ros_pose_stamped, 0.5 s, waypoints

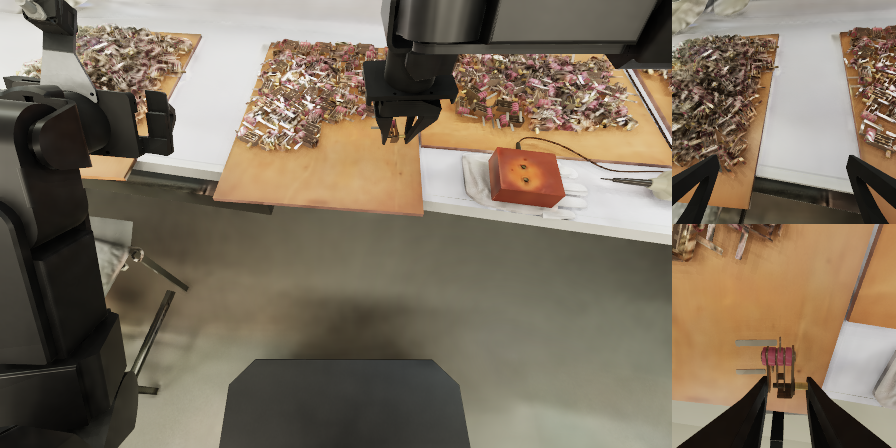R 537 -61 62, 1 -1 -100, 4 -100 1, 29. L 530 287 108, 84 8 -54, 0 -99 -13, 100. Base. Camera 219 23 366, 50 0 -87, 0 -100 0
right_pose: {position: {x: 0.5368, y: -0.0609, z: 0.0624}, orientation: {x: 1.000, y: 0.020, z: 0.004, w: 0.003}}
right_gripper: {position: 0.0291}
left_pose: {position: {x: 0.5304, y: 0.2866, z: 0.1079}, orientation: {x: -0.876, y: 0.030, z: -0.477, w: 0.060}}
left_gripper: {position: 0.0995}
base: {forward: 0.0000, left: 0.0000, turn_left: 0.000}

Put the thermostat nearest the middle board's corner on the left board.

right_pose: {position: {x: 0.5215, y: -0.0401, z: 0.0417}, orientation: {x: 0.999, y: 0.040, z: -0.002, w: 0.004}}
right_gripper: {position: 0.0228}
left_pose: {position: {x: 0.5305, y: 0.2868, z: 0.1077}, orientation: {x: -0.876, y: 0.030, z: -0.477, w: 0.061}}
left_gripper: {position: 0.0994}
